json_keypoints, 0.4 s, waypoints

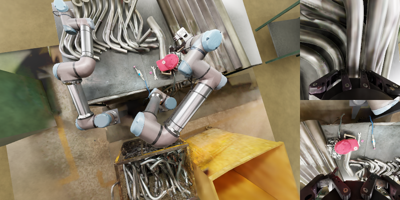R 374 -371 415, 48 -2 -87, 3 100 -1, 88. L 960 382 49, 27 6 -96, 41 89 17, 39. Camera 37 -23 992, 5 -12 -99, -24 -97 11
{"right": {"points": [316.3, -367.9, 520.3, 372.9, -424.4, 415.9, 376.1, -317.0, 414.8]}, "left": {"points": [927.0, 375.1, 164.5, 972.0, 408.8, 54.4, 947.5, 355.9, 44.1]}}

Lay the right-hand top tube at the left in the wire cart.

{"left": {"points": [908.7, 334.2, 230.5, 945.5, 350.3, 117.0, 937.2, 332.4, 113.5]}}
